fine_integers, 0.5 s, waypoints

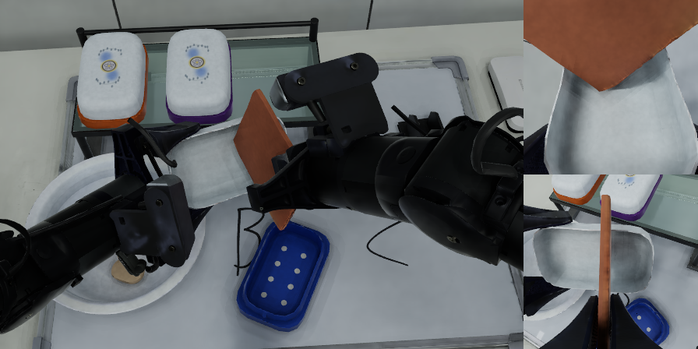R 302 -27 254, 55 42 -72, 44 -88 -18, 6. L 343 67 190, 68 -64 -36, -56 -13 -82, 77. Camera 2 7 729, 52 -2 -85, -5 -100 -1
30204,-2680,25441,-25936,-5124,-9458,564,34321,6654,18979,-14983,19417,-16543,7695

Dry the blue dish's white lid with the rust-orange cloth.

30738,-4712,24588,-26557,-5023,-9556,0,34223,6559,19170,-14873,19448,-16631,6632
